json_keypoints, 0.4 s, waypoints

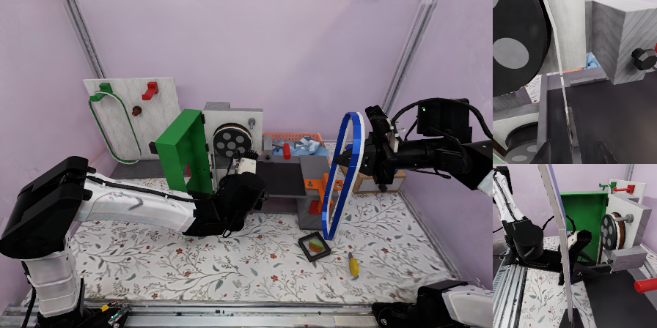R 215 -190 335, 17 96 -20, 98 -17 1, 2. L 309 0 187, 94 -22 -26, -25 -97 -8, 40. Camera -174 6 647, 77 1 -64, 0 -100 -1
{"right": {"points": [194.9, -305.4, 359.0, 204.4, -187.8, 334.7, 226.2, -191.6, 334.8]}, "left": {"points": [196.7, 26.3, 218.3, 302.0, -29.0, 184.3, 316.9, 28.7, 188.9]}}

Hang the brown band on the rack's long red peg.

{"right": {"points": [194.9, -305.5, 358.6, 205.5, -188.0, 334.7, 225.2, -191.4, 334.8]}, "left": {"points": [208.0, 13.1, 222.7, 320.4, -32.6, 198.6, 328.7, 26.9, 199.3]}}
